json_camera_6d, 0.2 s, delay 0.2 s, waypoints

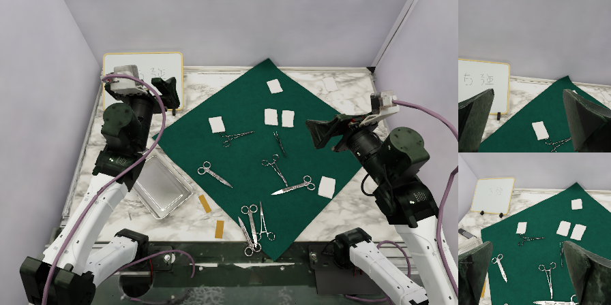R 230 -77 717, -41 -76 50, 88 -19 44, 88. L -185 -177 756, 8 -93 37, 97 -1 -26, 88. Camera 946, 1 -49 -87
{"right": {"position": [0.230, -0.077, 0.717], "rotation": [0.244, -0.617, -0.748, 0.878, -0.186, 0.440], "gripper": 0.088}, "left": {"position": [-0.185, -0.177, 0.756], "rotation": [-0.243, -0.378, -0.893, 0.966, -0.015, -0.257], "gripper": 0.088}}

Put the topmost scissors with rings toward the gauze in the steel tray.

{"right": {"position": [0.230, -0.077, 0.717], "rotation": [0.244, -0.617, -0.748, 0.878, -0.186, 0.440], "gripper": 0.088}, "left": {"position": [-0.152, -0.122, 0.809], "rotation": [-0.404, -0.724, -0.559, 0.897, -0.195, -0.397], "gripper": 0.070}}
